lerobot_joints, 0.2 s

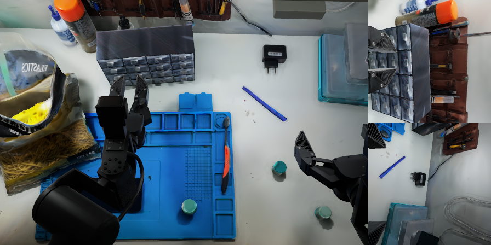R joints 25 -23 -18 -159 -58 72 -29, 373 -232 198, 80 11 -59, 15 -99 2, 108. L joints 14 14 -18 -132 20 40 33, 472 160 140, 92 5 -38, 5 -100 0, 29. Camera 157 10 867, 30 4 -95, 5 -100 -3
{"right_j1.pos": 25.2, "right_j2.pos": -22.6, "right_j3.pos": -18.1, "right_j4.pos": -159.2, "right_j5.pos": -57.5, "right_j6.pos": 72.5, "right_j7.pos": -29.1, "right_grip.pos": 100, "left_j1.pos": 13.8, "left_j2.pos": 14.3, "left_j3.pos": -17.6, "left_j4.pos": -131.7, "left_j5.pos": 20.3, "left_j6.pos": 39.9, "left_j7.pos": 32.5, "left_grip.pos": 27}

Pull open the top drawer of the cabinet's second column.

{"right_j1.pos": 25.2, "right_j2.pos": -22.6, "right_j3.pos": -18.1, "right_j4.pos": -159.2, "right_j5.pos": -57.5, "right_j6.pos": 72.5, "right_j7.pos": -29.1, "right_grip.pos": 100, "left_j1.pos": 11.5, "left_j2.pos": 13.8, "left_j3.pos": -20.0, "left_j4.pos": -129.0, "left_j5.pos": 21.3, "left_j6.pos": 37.9, "left_j7.pos": 37.1, "left_grip.pos": 26}
